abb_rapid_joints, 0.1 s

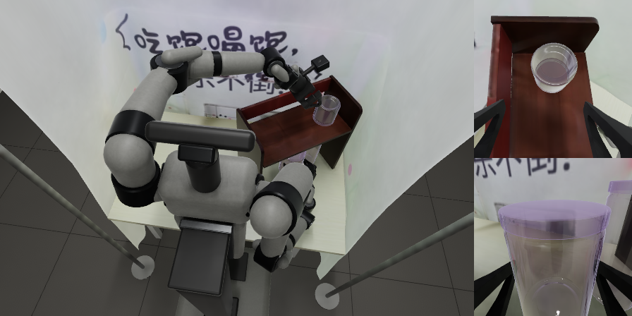R joints 36 1 26 -95 9 -30 -58, 384 -247 95, 91 42 0, 42 -91 0, 84. L joints -84 -2 -75 -74 92 36 6, 457 -250 412, 30 -62 -73, -88 -47 4, 89. Camera -276 -96 1112, 54 7 -84, 14 -99 0
T_ROB_R: MoveAbsJ [36.0,1.4,26.1,-95.1,9.3,-29.6,-58.1], vmax, fine, tool0;
T_ROB_R: g_MoveTo 83.6;
T_ROB_L: MoveAbsJ [-83.8,-1.7,-75.1,-73.9,91.7,35.9,5.6], vmax, fine, tool0;
T_ROB_L: g_MoveTo 89.1;

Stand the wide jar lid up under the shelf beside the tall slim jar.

T_ROB_R: MoveAbsJ [36.0,1.4,25.9,-94.5,9.1,-29.9,-57.9], vmax, fine, tool0;
T_ROB_R: g_MoveTo 64.1;
T_ROB_L: MoveAbsJ [-83.7,-2.0,-74.8,-73.9,92.1,35.5,4.9], vmax, fine, tool0;
T_ROB_L: g_MoveTo 90.0;
